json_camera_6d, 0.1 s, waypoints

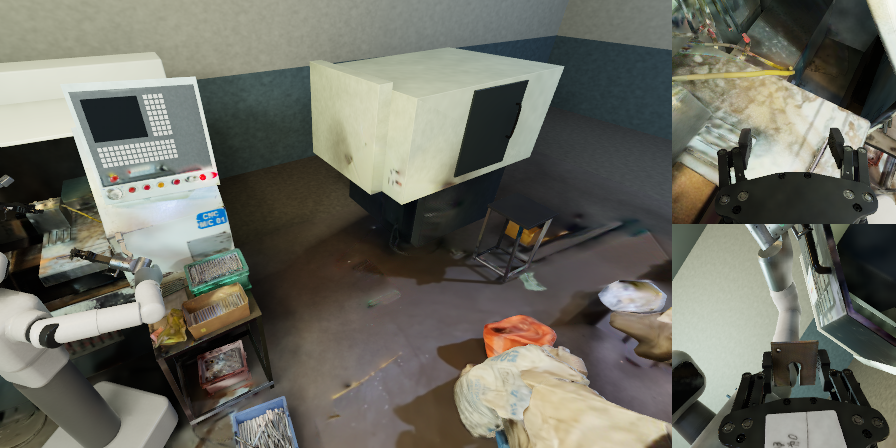R -1093 125 1399, -92 -28 -27, -36 38 85, 39. L -1362 -69 1503, 41 5 91, 86 30 -40, 70. Camera 1383, 0 -80 -60
{"right": {"position": [-1.093, 0.125, 1.399], "rotation": [0.132, -0.881, 0.455, -0.365, 0.384, 0.848], "gripper": 0.039}, "left": {"position": [-1.362, -0.069, 1.503], "rotation": [0.296, -0.952, -0.083, 0.863, 0.304, -0.404], "gripper": 0.070}}

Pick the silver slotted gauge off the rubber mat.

{"right": {"position": [-1.100, 0.097, 1.364], "rotation": [0.129, -0.865, 0.485, -0.578, 0.332, 0.746], "gripper": 0.000}, "left": {"position": [-1.362, -0.069, 1.503], "rotation": [0.296, -0.952, -0.083, 0.863, 0.304, -0.404], "gripper": 0.070}}
